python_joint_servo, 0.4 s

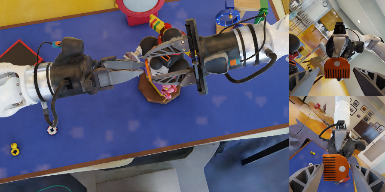R joints 26 -25 -58 -111 35 -50 16, 331 -26 487, 0 98 -20, 77 12 62, 37. L joints 5 -32 37 -96 -115 -1 -67, 333 6 484, -4 -99 13, -64 13 76, 51. Camera 78 31 1036, 34 -5 -94, -15 -99 0
right.servo_j([0.448, -0.430, -1.006, -1.929, 0.614, -0.866, 0.282])
right.gripper.move(0.037)
left.servo_j([0.093, -0.558, 0.652, -1.673, -2.006, -0.024, -1.170])
left.gripper.move(0.051)

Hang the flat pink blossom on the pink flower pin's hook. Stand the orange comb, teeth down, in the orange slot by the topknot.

right.gripper.move(0.000)
left.servo_j([0.095, -0.577, 0.642, -1.693, -2.016, -0.036, -1.136])
left.gripper.move(0.048)
